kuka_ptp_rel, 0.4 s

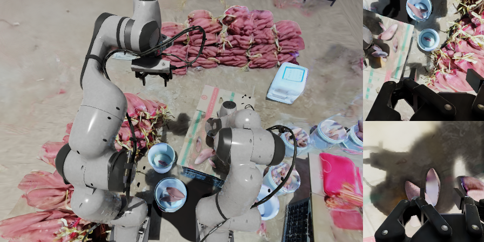R joints -6 17 -2 -135 -10 149 -56, 499 -301 412, -4 -10 -99, -84 55 -2, 57. L joints -4 -2 -10 -78 -2 71 -15, 473 99 918, -8 0 -100, 0 100 0, 89. Camera -106 -26 1547, 54 0 -84, 4 -100 2

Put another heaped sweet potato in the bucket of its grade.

R: PTP_REL {A1 -1.28, A2 0.08, A3 1.16, A4 0.11, A5 -0.62, A6 -0.10, A7 0.12}
R: GRIP(56.8)
